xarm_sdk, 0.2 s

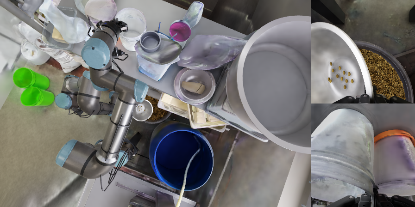R 591 153 641, 57 57 -59, -70 71 0, 7. L 346 -21 -188, 0 -11 -99, 0 99 -11, 5. Camera 413 -270 1187, 6 6 -100, 70 -72 0
right.set_servo_cartesian([590.9, 153.4, 640.5, -179.9, 54.0, -135.1])
right.set_gripper_position(65)
left.set_servo_cartesian([345.8, -21.4, -188.1, -173.6, 0.2, 180.0])
left.set_gripper_position(48)

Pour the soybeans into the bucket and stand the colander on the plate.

right.set_servo_cartesian([590.9, 153.4, 640.3, -179.9, 54.1, -135.1])
right.set_gripper_position(1)
left.set_servo_cartesian([346.0, -12.9, -80.3, -173.7, -0.5, 170.6])
left.set_gripper_position(0)
